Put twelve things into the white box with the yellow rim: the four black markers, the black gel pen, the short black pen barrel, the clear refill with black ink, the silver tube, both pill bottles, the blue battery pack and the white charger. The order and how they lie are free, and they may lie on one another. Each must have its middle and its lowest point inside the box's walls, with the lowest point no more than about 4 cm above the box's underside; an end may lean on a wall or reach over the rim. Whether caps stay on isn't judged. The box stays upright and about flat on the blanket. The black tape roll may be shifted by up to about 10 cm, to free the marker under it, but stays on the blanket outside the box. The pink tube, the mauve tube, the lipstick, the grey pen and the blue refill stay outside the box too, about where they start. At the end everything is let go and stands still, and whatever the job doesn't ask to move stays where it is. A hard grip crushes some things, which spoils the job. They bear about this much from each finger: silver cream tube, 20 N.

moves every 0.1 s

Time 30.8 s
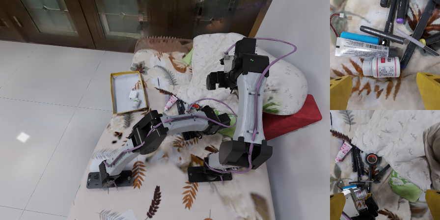C557 R558641370497588547600500505094 L532703347482590540591500541077

L497500500
L498501500
L498501500
hold
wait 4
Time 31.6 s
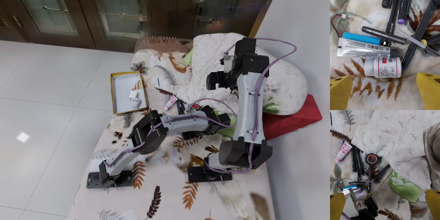C557 R558641370497588547600500505094 L531703347481590540591501541077

hold
hold
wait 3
L499507500500501500500
L498515500500502500500
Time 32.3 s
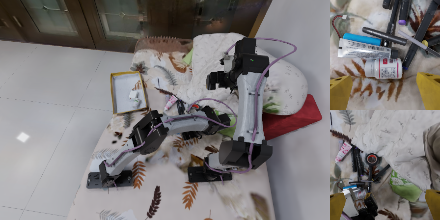C557 R558641370497588547600500505094 L531704347481589541591501541077

L498521500
L498524500500503500500
L501521501500503499500
L502520501500503499500
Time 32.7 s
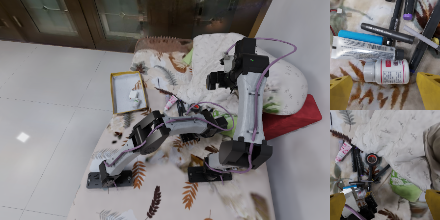C557 R558641370497588547600500505094 L530709347480589541591502541077

L502518501500503499500
L501517501
L501515500
L500513500
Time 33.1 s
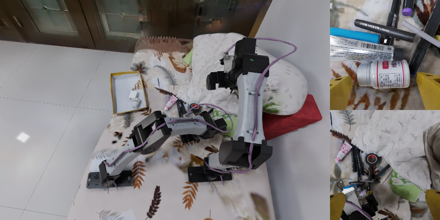C557 R558641370497588547600500505094 L531713347482589541592500540077

L500511500
L498509499
L498507499
L497507499
